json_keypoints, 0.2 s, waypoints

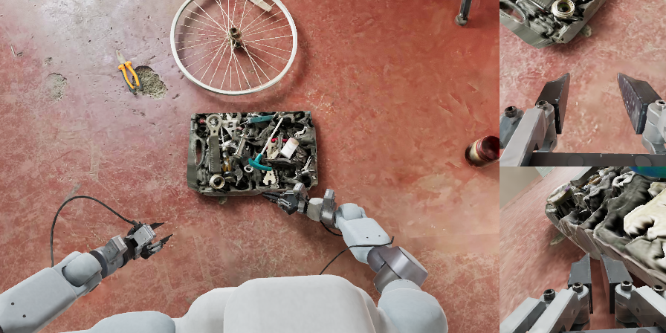R 372 -19 25, 35 90 -28, 75 -44 -49, 11. L 246 290 213, 39 -54 -74, -81 -58 -1, 42. Camera 120 47 1452, 24 -1 -97, -5 -100 0
{"right": {"points": [330.1, -126.5, 58.5, 360.2, -12.2, 32.7, 383.2, -25.7, 17.8]}, "left": {"points": [199.5, 355.0, 302.4, 221.4, 272.0, 213.0, 271.6, 307.8, 213.4]}}

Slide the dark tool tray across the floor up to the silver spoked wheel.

{"right": {"points": [354.0, -130.3, 69.0, 386.6, -15.9, 45.6, 412.9, -32.1, 29.2]}, "left": {"points": [199.5, 354.9, 302.3, 221.4, 271.8, 213.0, 271.7, 307.7, 213.3]}}
